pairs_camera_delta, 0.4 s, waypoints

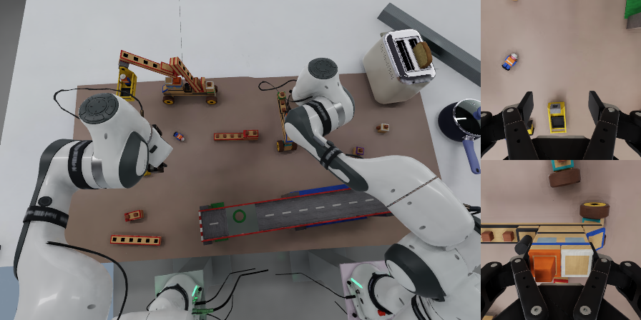R 193 -144 863, -1 22 98, 11 97 -22, 64. L -255 -14 728, -1 23 97, 12 97 -23, 68. Camera 934, 1 -23 -97

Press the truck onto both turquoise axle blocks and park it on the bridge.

R: position x=+1 y=+1 z=-3 rotation rx=-0.4 ry=+0.1 rz=+0.0 grip=-40 | L: position x=+0 y=+0 z=+0 rotation rx=+0.0 ry=+0.0 rz=-0.1 grip=+1
